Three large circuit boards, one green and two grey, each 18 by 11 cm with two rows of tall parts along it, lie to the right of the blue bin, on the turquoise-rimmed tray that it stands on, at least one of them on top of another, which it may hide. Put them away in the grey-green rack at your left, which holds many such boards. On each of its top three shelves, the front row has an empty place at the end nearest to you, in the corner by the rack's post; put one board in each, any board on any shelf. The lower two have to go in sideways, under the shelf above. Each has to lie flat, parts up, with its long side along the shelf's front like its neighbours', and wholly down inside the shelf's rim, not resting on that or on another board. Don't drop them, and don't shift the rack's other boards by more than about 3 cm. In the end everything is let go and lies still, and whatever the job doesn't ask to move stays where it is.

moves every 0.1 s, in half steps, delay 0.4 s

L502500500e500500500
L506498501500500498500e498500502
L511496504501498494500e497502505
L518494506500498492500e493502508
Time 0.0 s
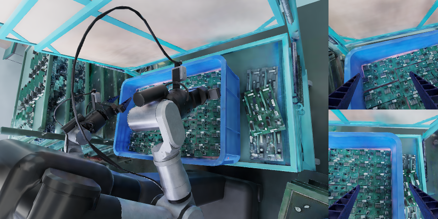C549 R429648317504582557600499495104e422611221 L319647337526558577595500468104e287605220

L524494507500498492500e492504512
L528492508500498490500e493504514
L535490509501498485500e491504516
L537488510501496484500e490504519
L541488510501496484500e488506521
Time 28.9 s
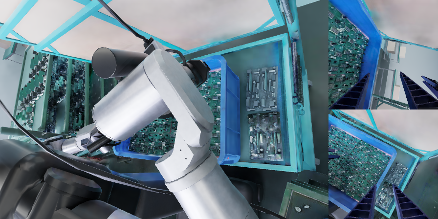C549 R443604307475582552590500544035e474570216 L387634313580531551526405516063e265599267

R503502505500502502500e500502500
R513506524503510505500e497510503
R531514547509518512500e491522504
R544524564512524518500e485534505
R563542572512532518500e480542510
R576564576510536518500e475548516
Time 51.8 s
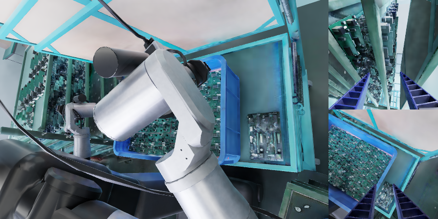C549 R443604307474582552590500544036e474570216 L236615323405522522478403502063e289611244

L503494497
hold
hold
hold
L509500514500506500500e498500502
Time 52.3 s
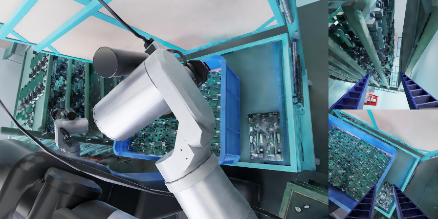C549 R443604307474582552590500544036e474570216 L240609320410522538478403505063e281607231

L536504545500520500500e494502511
L578508586500538500500e491502523
L623510617498556500500e487504534
L667510632498570500500e483502543
L712510628500582502500e478500550
L752514605501590504500e477498554
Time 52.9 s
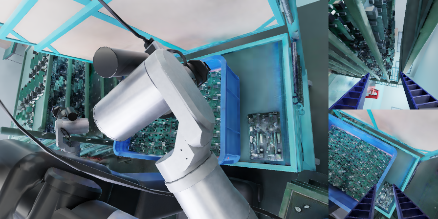C549 R443604307474582552590500544036e474570216 L248610330417522551479403508063e280607234

L777518569499596504500e478496558
L789524522499598504500e476492558
L780530472499598506500e476488558
L761542427498596509500e476484558
L724550392497588507500e477482556
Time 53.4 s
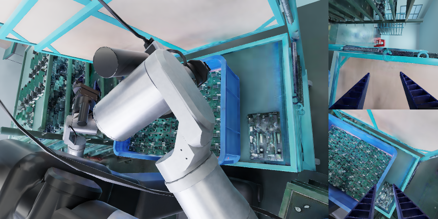C549 R443604307474582552590500544036e474570216 L307613359477522595492402520063e274607246

L683556371495582507500e478480552
L638558364493572508500e481480545
L597554371493560508500e484482540
L564546388495548505500e486484532
L537536416495534503500e491486523
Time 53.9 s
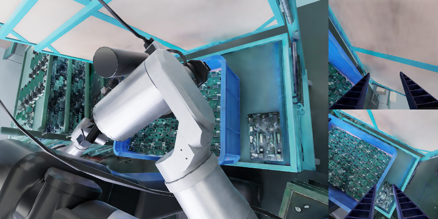C549 R443604307474582552590500544036e474570216 L371624339555525580515403520063e269603260

L516522452497520503500e495492513
L504508483500508502500e497496507
hold
hold
hold
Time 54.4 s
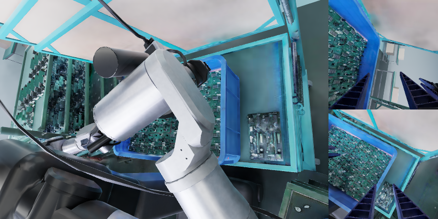C549 R443604307474582552590500544036e474570216 L388634313581530551525405517063e265599267

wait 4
R505506505500504502500e500502500
R519526522502512510500e492514493
R541558538504522518500e481532486
R566598541504532520500e471546478
R586644527502538518500e459554470
R595688494497542513500e449558464
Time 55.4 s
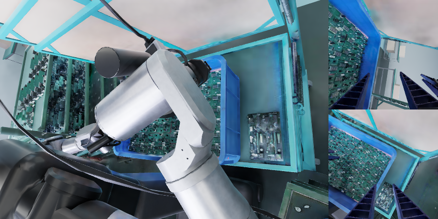C549 R445606309474580554591502541036e472572215 L388634313581531551526405516063e265599268

R592724454491542506500e443556461
R573744411483536498500e437552462
R542744374478526492500e435546465
R512718358477516491500e438538468
R490682359477510491500e445530473
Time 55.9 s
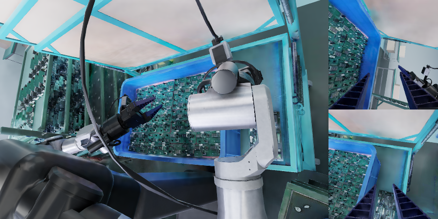C549 R467645313485576564599512509036e462584208 L388634313581531551526405516063e265599268

R479630384482504492500e457520479
R482576426489502496500e473510487
R494528471e491504496
R501506494
hold
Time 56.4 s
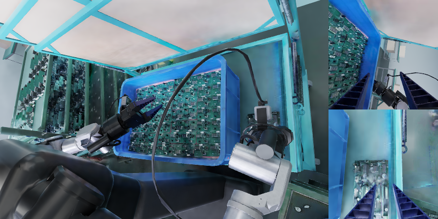C549 R470696281501587550600503494036e449593201 L388634313581531551526405516063e265599268

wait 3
R502510502
R506520507
R504524511500500502500
R503524512501502504500
R503524512
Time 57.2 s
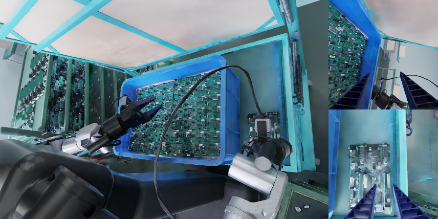C549 R470701278501587549600502493036e446595201 L388634313581531551526405516063e265599268

R503524514
R500514510
R501504504
R500500502502500500464
R498500502502500500464
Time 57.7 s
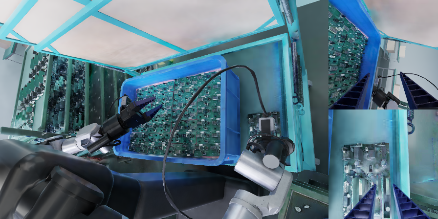C549 R471707280500587549600504493036e447597205 L388634313581531551526405516063e265599268

R498500498500500500479
R500500498498500500485
R500500498498500500485
R500500498500500500485
R502474500
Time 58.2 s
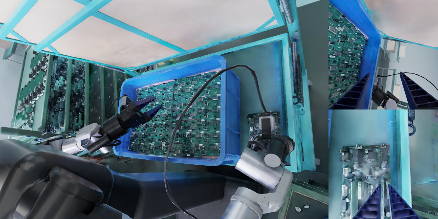C549 R471707281501587550600503493016e447598207 L388634313581531551526405516063e265599268

R506448499
R514410509
R515388513504498499490
R512380516503496497490
R510380518502496498490
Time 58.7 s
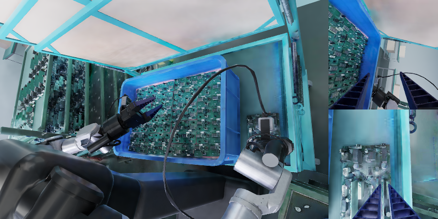C549 R470703280500588548600504493016e448595203 L388634313581531551526405516063e265599268

R508378519504494499490
R510378520503494497490
R510382516
R508380519503496497490
R509402514
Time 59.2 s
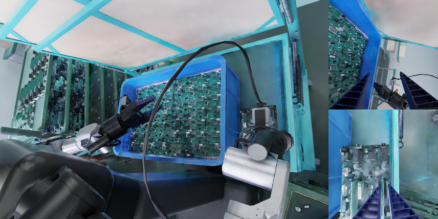C549 R473674282499587548600504495016e454584194 L388634313581531551526405516063e265599268

R509422512502496498490
R504458507
R504482507
R501496504
R501496506
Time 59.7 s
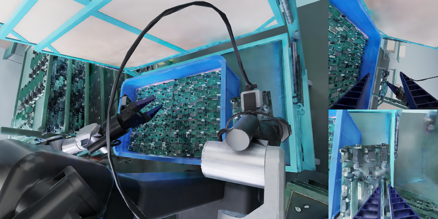C549 R474649284497588548600504498016e460573191 L388634313581531551526405516063e265599268

R501496506
R501496506
R501496504
R501496504
R500498502
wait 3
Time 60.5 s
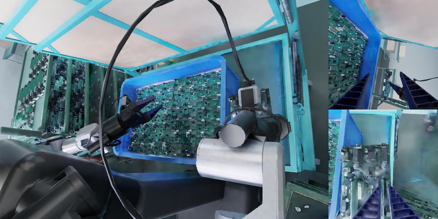C549 R475647285498587549600503498016e462571192 L388634313581531551526405516063e265599268

hold
R495500505500500502490e500504502
R481504516501498506490e503512512
R460510533502494510490e504526526
R440516546501490514490e506538540
R423514560502486518490e507544554
R405510572502482520490e508548568
R392504578500476520490e507548580
R380496579500472520490e505546591
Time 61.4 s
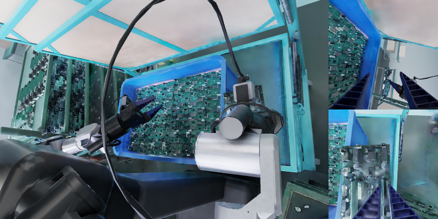C549 R467648291491586550600509502016e462576197 L388634313581531551526405516063e265599268

R376488578499468516490e503540598
R372482571499466515490e500532604
R375474564500464510490e496522605
R384472550499464506490e492512604
R394468541499464504490e490504598
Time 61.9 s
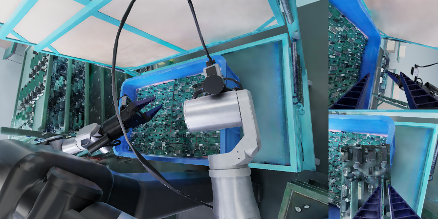C549 R439648310466583545594526524016e463586217 L388634313581531551526405516063e265599268

R409470532498466500490e489496592
R425472524499470496490e489492582
R442478515499476496490e490490566
R457484509497482497490e490490547
R476492503498490498490e494494530
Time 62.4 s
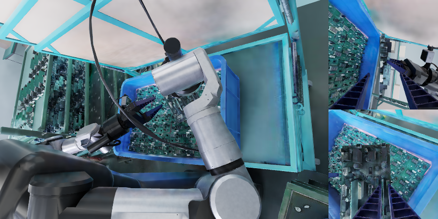C549 R411641323450581530580531551016e462589241 L388634313581531551526405516063e265599268

R490496500e498498511
hold
hold
hold
hold
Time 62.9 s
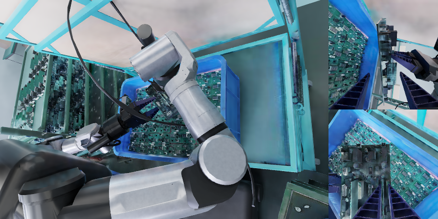C549 R402637325448582523574529561016e460588253 L388634313581531551526405516063e265599268

L500500500500500500460
L500500500500500500460
L500500500500500500460
L500500500500500500470
L500500500500500500483
L500500500500500500488
L500500500500500500488
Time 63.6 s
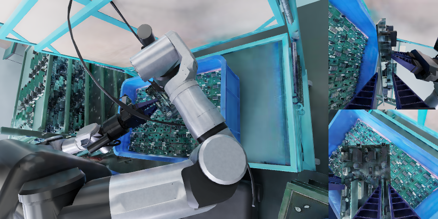C549 R402637325448582523574530561016e460588253 L388634313581531551526405516018e265599268

L500500500500500500488
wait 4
R498500500500500500521
R498500500500500500521
R500502500500500500516
R502504500 L504494499
L504494499
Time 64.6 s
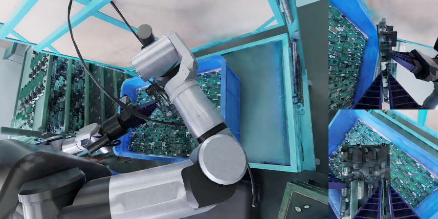C549 R402637325448582523573530561020e460588253 L388634313581531551526405516013e265599268

L504494499
L504496499
R509488496 L504496499
R519474492
R532456489
R538448486
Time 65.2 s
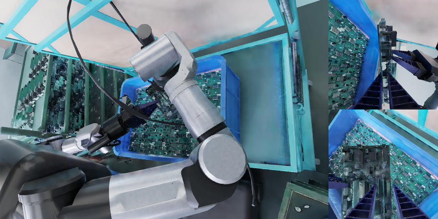C549 R402637325448582523573530561036e461587253 L387635313580531551526405516013e265599268

R550442487
R557440488
R553448491
R543458491
R525478495
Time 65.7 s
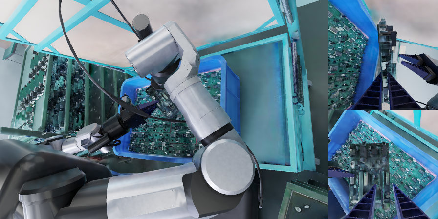C549 R410626322447582522573530561036e465582251 L388634313581531551526405516013e265599268

R510494500e509484496
Re508488498
hold
hold
hold
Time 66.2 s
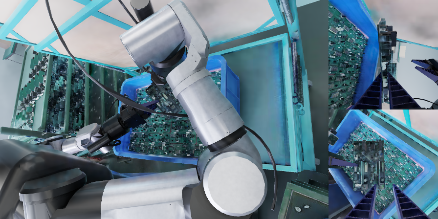C549 R418618320448582523573530561036e470577248 L388634313581531551526405516013e265599268

L486502513498490500490
L473502528498482502490
L460504543498472502490
L452502553498466502490
L468504531496478501490
L466502530498480500490
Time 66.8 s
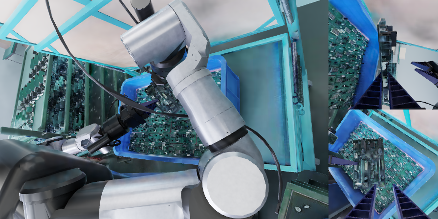C549 R418618320448582523573530561036e471576248 L385635316577532555526405518013e265600265

L451502539496470501490
L460504531498476500490
L460500525498478500490
L444504533496470501490
L456502526498478500490
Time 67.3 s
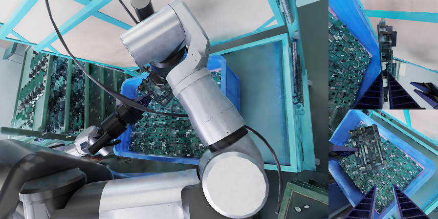C549 R418618320448582523573530561036e471576248 L374636326560535572522406527013e266602258

L457500519498478500490
L438500524498468500490
L451502519498476500490
L452502514498478500490
L436498518498470500490
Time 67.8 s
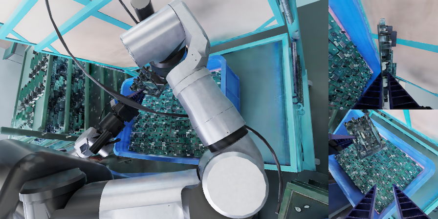C549 R418618320448582523573530561036e471576248 L363636332544536582517407532013e269604251

L450500513498476500490
L451498509498478500490
L434496508498470500490
L446498506500476500490
L449496503500476500490
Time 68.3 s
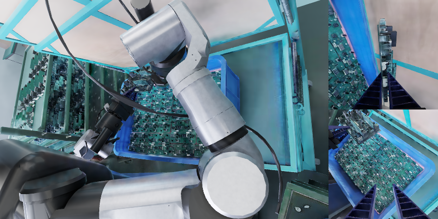C549 R418618320448582523573530561036e471576248 L349636337523538589509408537013e272606244

L431494503498468500490
L445494502500476500490
L449490499502478500490
L434488496500470500490
L444490498500476500490
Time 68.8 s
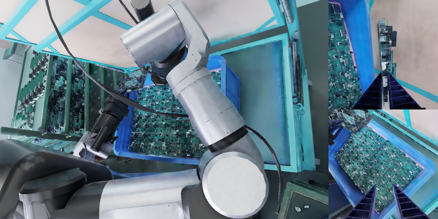C549 R418618320448582523573530561036e471576248 L334635338500540592499408540013e275607238

L448486497502476500490
L435480494504470501490
L446484495502476502490
L448482495502478502490
L439472493505474503490e506504507
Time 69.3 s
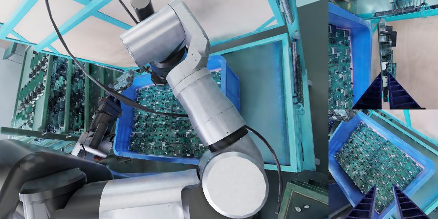C549 R418618320448582523573530561036e471576248 L321632337481539590490408538013e279607234

L447474493505476503490e499504513
L446462495507474503490
L429448493509468504490
L421434493512466508490
L423428492512466510490e516510525
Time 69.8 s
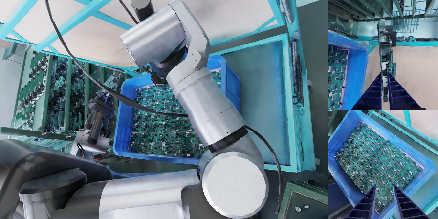C549 R418618320448582523573530561036e471576248 L306626335460536584483407532013e284608233

L425422494512466510490e517512533
L425416494514466509490
L425416494513468512490
L423416494511470512490
L421418493511468512490
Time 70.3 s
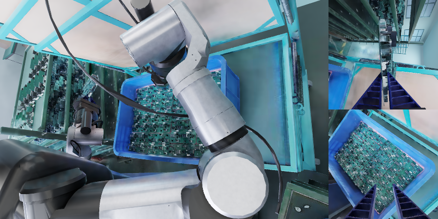C549 R418618320448582523573530561036e471576248 L287610333434526571482403518013e288611238

L416420489511466512490
L424440488508470509490e518504537
L432456488505474505490e518502529
L440466488503476503490
L436472487500474502490
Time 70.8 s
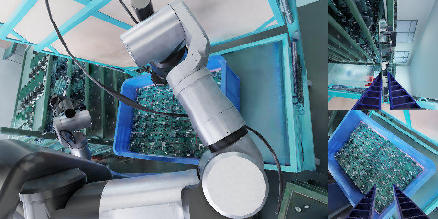C549 R418618320448582523573530561036e471576248 L267589331414513550488401505013e293613248

L431480484500470500490
L442484488500474500490
L441492492500474498490
L433498494499470494490e511490551
L452498496499478496490e516494535
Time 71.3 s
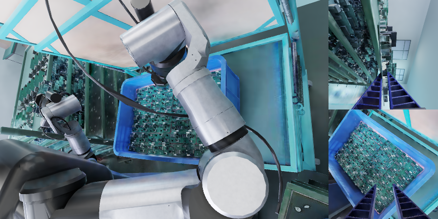C549 R418618320448582523573530561036e471576248 L250581327405511528489401500013e295612258

L461504500499482496490
L457506501499482494490
L457506501499484494490
L474500502500490498490
L480504500500494500490e512498510
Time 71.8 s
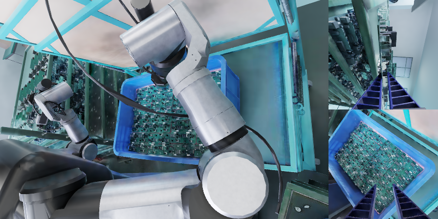C549 R418618320448582523573530561036e471576248 L237581326402516508484401498013e297611268

L480508500500494500490e513500505
L482512500500494498490
L484506501
L486502501500496500490
L488504501
